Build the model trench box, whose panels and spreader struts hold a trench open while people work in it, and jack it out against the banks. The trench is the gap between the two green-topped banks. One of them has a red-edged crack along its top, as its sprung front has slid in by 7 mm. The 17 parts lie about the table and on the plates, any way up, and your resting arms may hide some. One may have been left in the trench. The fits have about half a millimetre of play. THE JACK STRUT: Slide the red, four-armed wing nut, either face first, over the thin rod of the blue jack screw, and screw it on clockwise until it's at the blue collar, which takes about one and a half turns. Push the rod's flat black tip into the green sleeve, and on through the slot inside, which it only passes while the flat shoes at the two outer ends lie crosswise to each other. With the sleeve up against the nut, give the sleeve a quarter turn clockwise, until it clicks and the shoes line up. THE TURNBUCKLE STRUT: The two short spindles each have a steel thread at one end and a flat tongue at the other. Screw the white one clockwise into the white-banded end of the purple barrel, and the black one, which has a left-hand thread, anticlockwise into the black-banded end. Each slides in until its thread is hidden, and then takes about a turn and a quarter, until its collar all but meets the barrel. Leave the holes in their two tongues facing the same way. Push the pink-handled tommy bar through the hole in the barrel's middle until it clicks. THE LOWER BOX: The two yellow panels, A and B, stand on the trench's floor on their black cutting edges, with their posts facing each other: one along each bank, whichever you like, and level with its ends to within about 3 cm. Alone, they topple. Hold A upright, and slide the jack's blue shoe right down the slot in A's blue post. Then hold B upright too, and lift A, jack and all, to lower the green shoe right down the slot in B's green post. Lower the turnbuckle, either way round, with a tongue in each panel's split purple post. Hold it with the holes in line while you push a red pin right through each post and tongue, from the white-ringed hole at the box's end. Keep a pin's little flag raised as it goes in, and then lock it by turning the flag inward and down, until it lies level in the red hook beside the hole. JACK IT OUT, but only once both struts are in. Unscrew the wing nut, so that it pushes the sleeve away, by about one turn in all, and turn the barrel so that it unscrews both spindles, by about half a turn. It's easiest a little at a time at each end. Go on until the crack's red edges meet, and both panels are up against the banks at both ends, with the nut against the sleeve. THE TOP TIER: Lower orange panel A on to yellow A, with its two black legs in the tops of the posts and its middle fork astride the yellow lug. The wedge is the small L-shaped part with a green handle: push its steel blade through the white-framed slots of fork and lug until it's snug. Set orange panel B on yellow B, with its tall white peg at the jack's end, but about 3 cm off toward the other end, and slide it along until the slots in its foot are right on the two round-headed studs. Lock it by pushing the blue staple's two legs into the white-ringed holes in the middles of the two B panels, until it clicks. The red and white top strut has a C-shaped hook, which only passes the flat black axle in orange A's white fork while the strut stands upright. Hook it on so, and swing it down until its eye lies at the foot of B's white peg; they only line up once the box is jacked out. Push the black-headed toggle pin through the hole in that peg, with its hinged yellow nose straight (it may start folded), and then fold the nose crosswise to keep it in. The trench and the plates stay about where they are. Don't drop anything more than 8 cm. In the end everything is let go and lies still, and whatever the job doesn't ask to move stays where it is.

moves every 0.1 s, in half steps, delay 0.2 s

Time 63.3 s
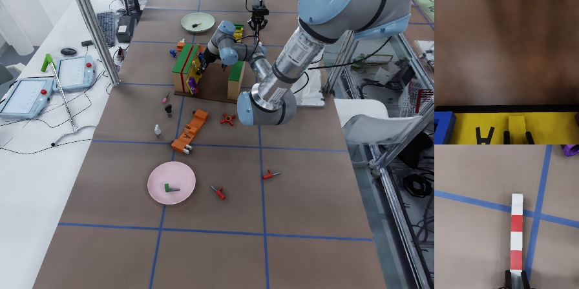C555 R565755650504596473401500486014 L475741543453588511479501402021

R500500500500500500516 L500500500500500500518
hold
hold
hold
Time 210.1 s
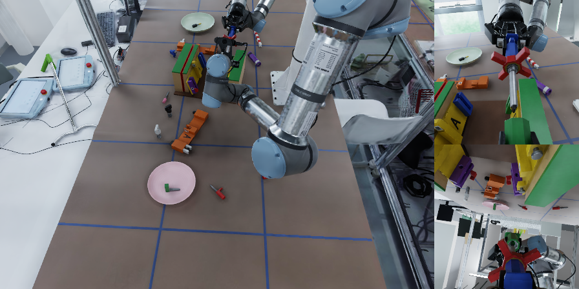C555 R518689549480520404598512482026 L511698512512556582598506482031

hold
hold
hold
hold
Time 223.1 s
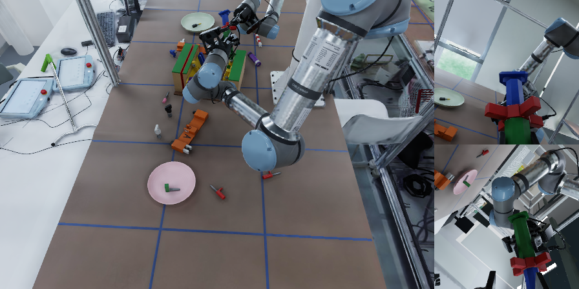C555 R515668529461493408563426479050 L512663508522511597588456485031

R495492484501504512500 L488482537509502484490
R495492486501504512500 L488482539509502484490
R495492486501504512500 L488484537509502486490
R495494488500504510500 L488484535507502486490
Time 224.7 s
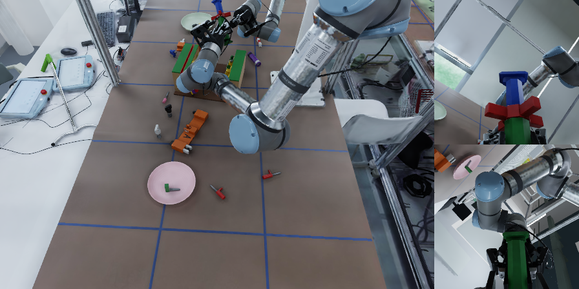C555 R514666525458488410571434475050 L507657521525497597578442478031

L496496510
L498498510
L498498510502500496490
L498498510
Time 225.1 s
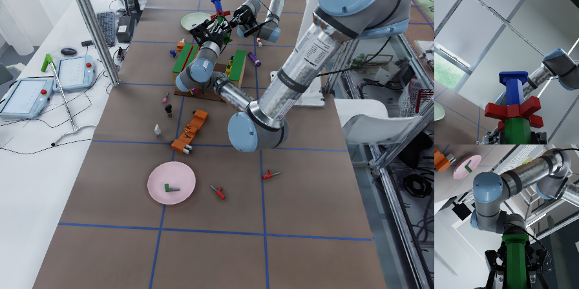C555 R514666525458488410571435475050 L506656522525496597577441477031

L498498510
L498498508502502496490
L498498508
L498498508
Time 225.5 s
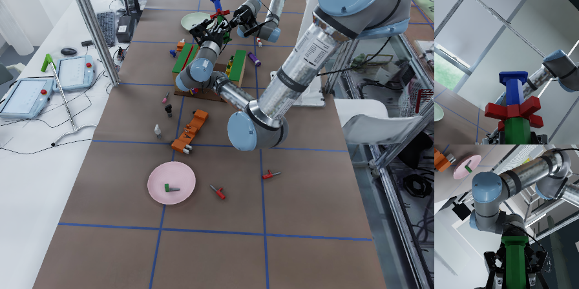C555 R514666525458488410571435475050 L506656523525495597577440477031

L496496508504500498490
L496496510
L496496508
L498498508
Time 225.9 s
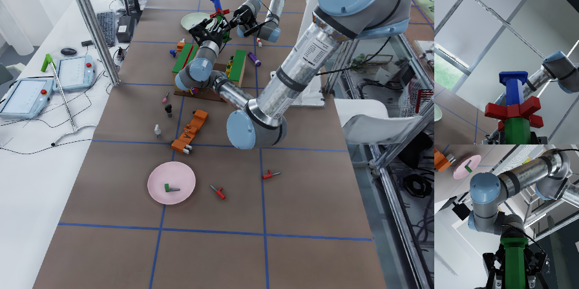C555 R514666525458488410571435475050 L506656524526494597576439476031

L500500506
hold
hold
hold
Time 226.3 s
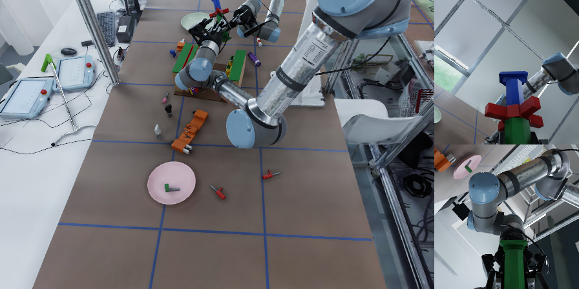C555 R514666525458488410571435475050 L505655525525493597576439476031

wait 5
R495500488500502502500
R491498478
R487496469
R484498465500500504500
R482496465
R485496471
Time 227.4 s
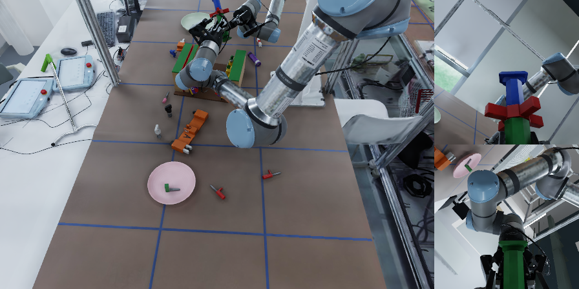C555 R513665523458488410572435475050 L506655525525493597576439476031

R485496473
R487498475
R487498475500500502500
R487498477
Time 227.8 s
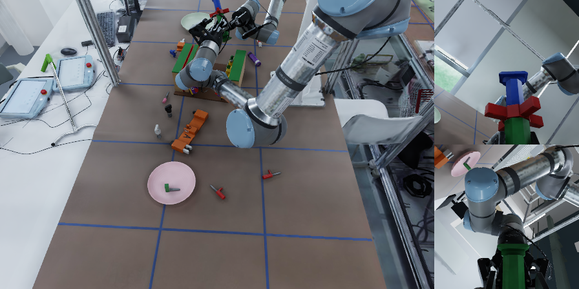C555 R512665520458487410572436475050 L506655525525493597576439476031

R487498479500502504500
R489498480
R489498482
R491498484
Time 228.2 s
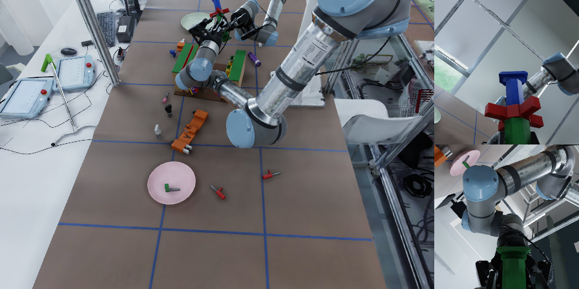C555 R510665516458487410573436475050 L506655525525493597576439476031

R491498486
R491498488
R491498488
R494500490
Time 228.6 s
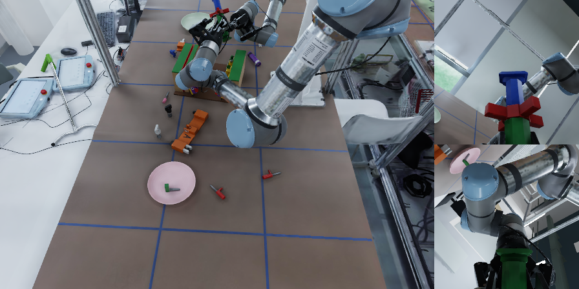C555 R509664514458486410573437475050 L506655525525493597576439476031

R494500490
R494500490
R494500490
R494500490
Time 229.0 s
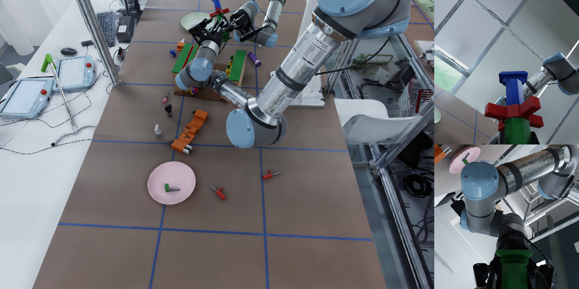C555 R509664513458486410573437475050 L506655525525493597576439476031

R494498492
R496500494
R496500494500500502500
R496500494
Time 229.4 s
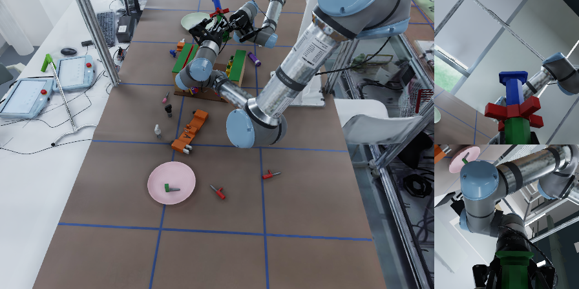C555 R508664512458486410573437475050 L506655525525493597576439476031

R494500492
R496498492
R496498492
R496498492
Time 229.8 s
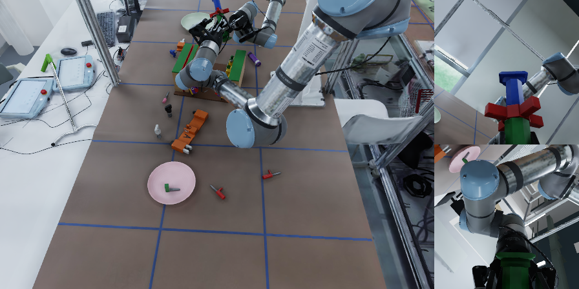C555 R508664512458486410574437475050 L506655525525493597576439476031

R496498494500500502460
R498498496500500502460
R498498498500500500460
hold
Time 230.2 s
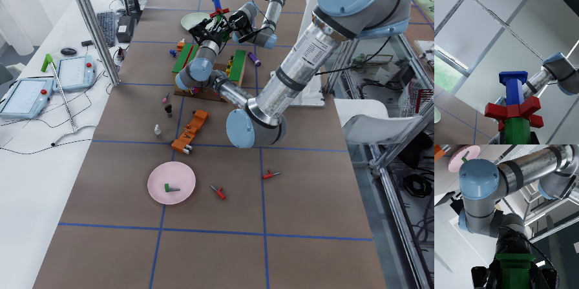C555 R508664511458486410574438475050 L506655525525493597576439476031

R498500500500500500461
R500500500500500500469
R500500500500500500469
R500500500500500500469
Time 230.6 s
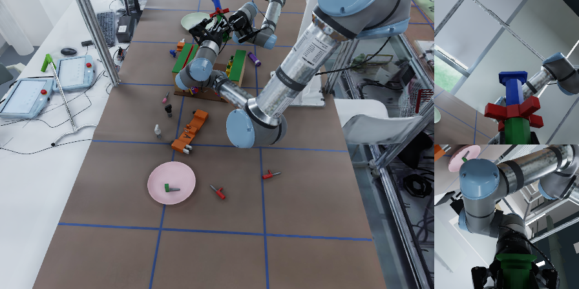C555 R507664511458486410574438475031 L506655525525493596576439476031

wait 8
L500500500500500498519
L500500500500500498519
L500500500500500498519
L500500500500500498519
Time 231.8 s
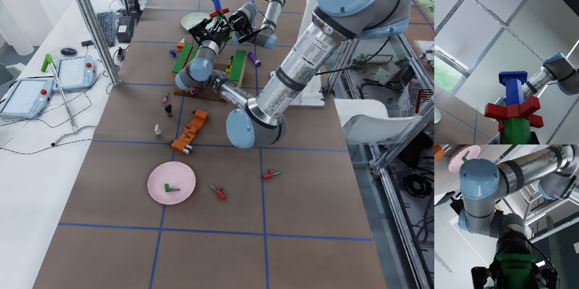C555 R507664510458486410574438475031 L506655525525493597576439476031

L500500500500500500519
L500500500500502500505
hold
hold
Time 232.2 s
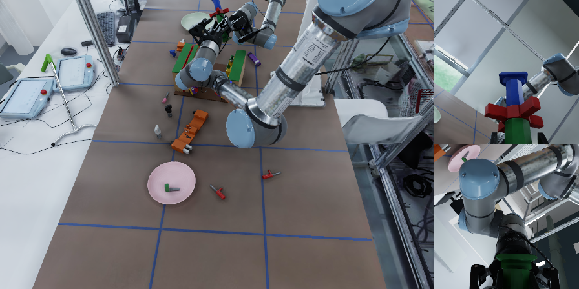C555 R507664510458486410574438475031 L506655525525493597575439476050

hold
hold
hold
hold
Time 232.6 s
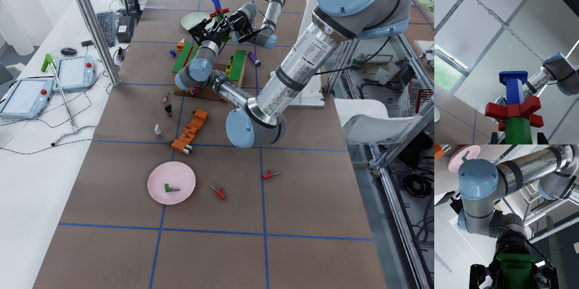C555 R507664510458486410574438475031 L506656525526493596575439475050

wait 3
L497500488
L495502476
L493502468
L490504458
L490504454
L490504452
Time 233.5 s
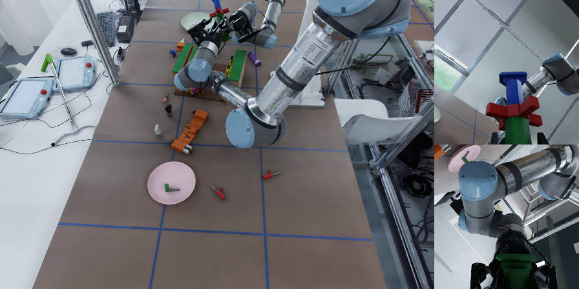C555 R507664510458486410574438475031 L505655523526493596575439475050

L488504451
L488504451
L488506451
L490506456
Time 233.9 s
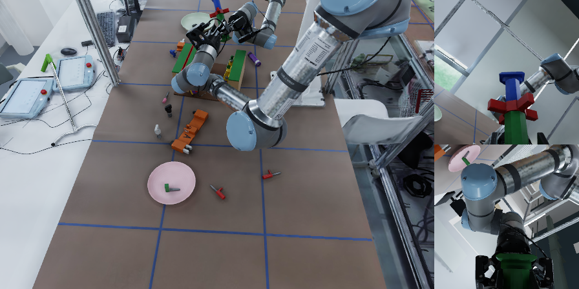C555 R507664510458486410574438475031 L504656518526493596575439475050

R500500500518506537490 L492500466502498510500
R500500500536512576490 L495494474505496520500
R500500500551516612490 L499488478508494534500
R498500500562520633490 L501480480510492544500
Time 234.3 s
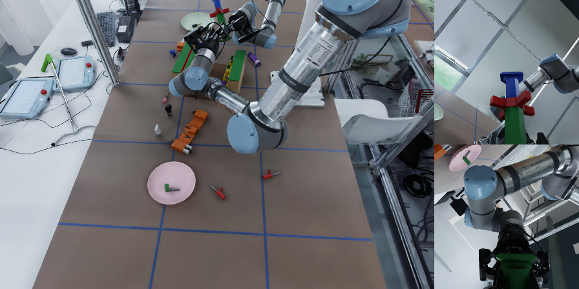C555 R507664510458486410575439474031 L502656513526493596575439475050

R498498500567522647490 L503478480512490551500
R498498500569522651490 L503478480513490557500
R500498500571524655490 L505478480513490559500
R500498500571524655490 L507480480513490561500
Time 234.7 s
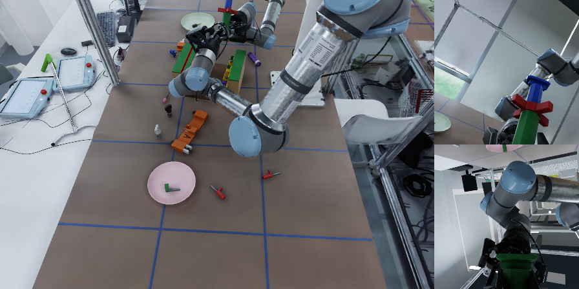C555 R507664510458486410590486460031 L502654511525493597584451475050

R494498502562522625490 L507482480513490561500
R490496504548522596490 L509484480513490561500
R478494507541524572490 L509486478513490561500
R470492511535526556490 L509488478513490561500
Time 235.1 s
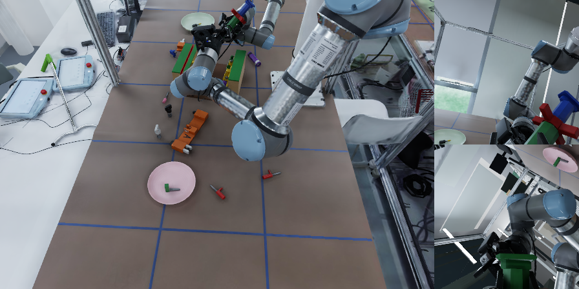C555 R507664510458486410574553458031 L503652508522494597594475477050

R463492516532528549490 L509490480511490560500
R459494516532528543490 L509492482511490558500
R463494516526524535490 L509496486508492548500
R463496516525522531490 L509498486508492546500
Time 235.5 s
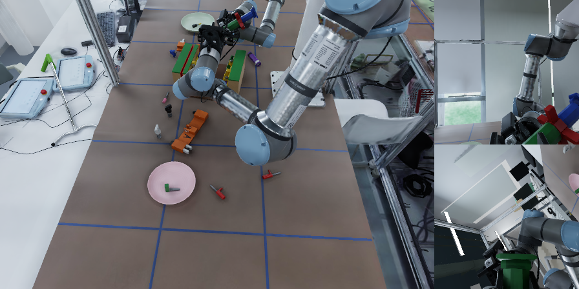C555 R504663512452488413547580463031 L504650506520494598598505481050

R461496516525520529490 L509500486508494544500
R463496516523520527490 L509500488506494540500
R459496516525520529490 L512502489506494540500
R457496518527520529490 L512502489506494542500
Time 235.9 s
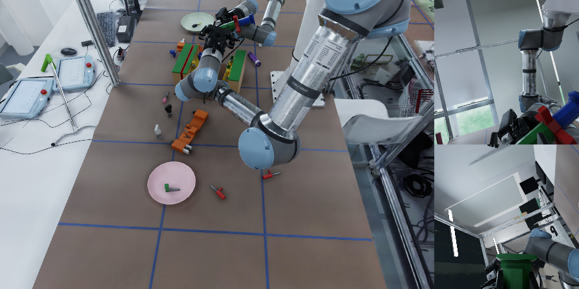C555 R500663513446490416533589468031 L505649504517494598596523484050

R459496516525520527490 L512504489506494540500
R457494516527520527490 L512506489506494542500
R455494516529522529490 L512506489506494546500
R461494514527518525490 L512506489506494540500
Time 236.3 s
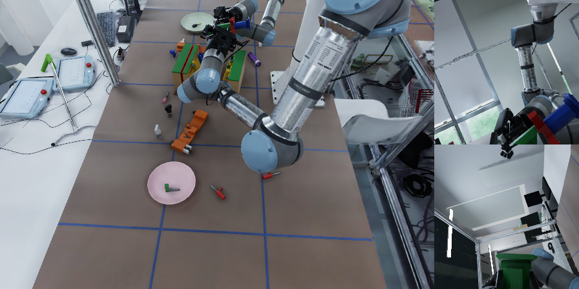C555 R495663515440492420520595476031 L506649502516495599591540487050

R461492514531520529490 L512508489506494544500
R461492516535522530490 L514512489506492548500
R465492514535522528490 L514514489506492554500
R468494511535520528490 L516516489507492558500
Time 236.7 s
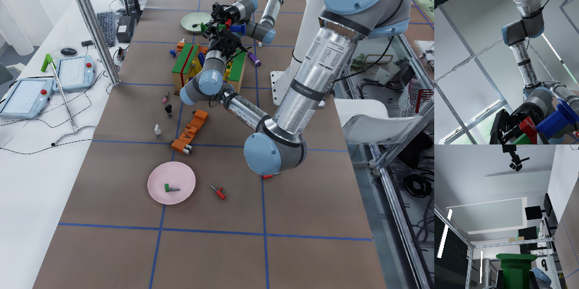C555 R490663517435495424508599486031 L507650501514495599583556491050

R478494509525516521490 L516520489507492562500
R488496505517510513490 L516522489507492562500
R494496502508506508490 L514524491507492562500
L514526493507490562500
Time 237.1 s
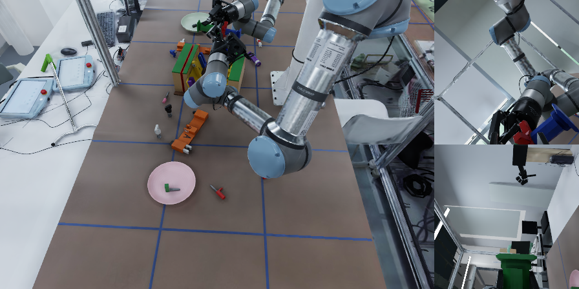C555 R485662519428497430494600502031 L508652500512495599566575496050

L514528495505492560500
L512528495505492558500
L512524497504494548500
L510522498504494542500
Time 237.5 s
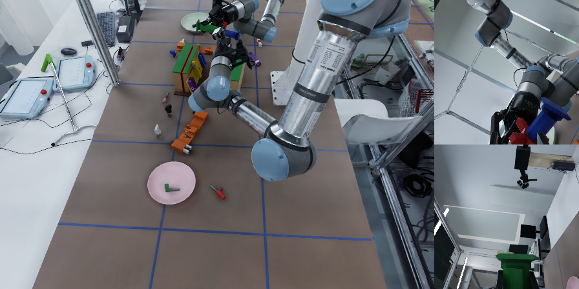C555 R485662519427497432492600505031 L510655499509495599544590500050

L508522500504494538500
L508520500502494534500
L506520500501496532500
L506518500501496528500
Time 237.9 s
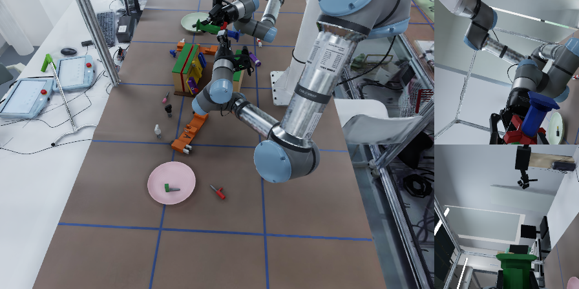C555 R485661519427497432492600505031 L510657498508495600526597502050

L506516500501496524500
L506516500501498522500
L504516502501498520500
L504514502501498518500
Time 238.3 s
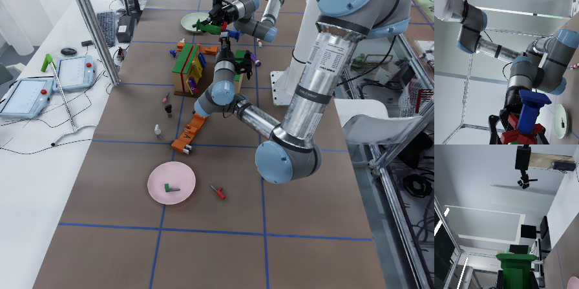C555 R485661519427497432492600504031 L511659498507496600515599503050

L504514502501498516500
L504514500501498514500
L504512500501498512500
L502510500500498508500
